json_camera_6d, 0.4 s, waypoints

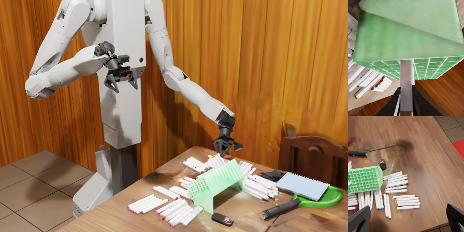R -198 -115 1477, 49 80 -35, -79 23 -57, 89. L 228 193 1713, -23 82 -52, 43 -40 -81, 13. Base. Head 8 66. Camera 920, 0 -94 -34
{"right": {"position": [-0.198, -0.115, 1.477], "rotation": [0.375, -0.558, -0.740, -0.788, 0.228, -0.571], "gripper": 0.089}, "left": {"position": [0.228, 0.193, 1.713], "rotation": [0.874, 0.411, 0.258, 0.426, -0.396, -0.813], "gripper": 0.013}, "base": [0.000, 0.000, 0.000], "head": [0.143, 1.157]}

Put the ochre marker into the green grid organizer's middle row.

{"right": {"position": [-0.198, -0.115, 1.477], "rotation": [0.375, -0.557, -0.741, -0.790, 0.226, -0.570], "gripper": 0.089}, "left": {"position": [0.226, 0.190, 1.716], "rotation": [0.878, 0.410, 0.248, 0.418, -0.402, -0.815], "gripper": 0.029}, "base": [0.000, 0.000, 0.000], "head": [0.143, 1.159]}
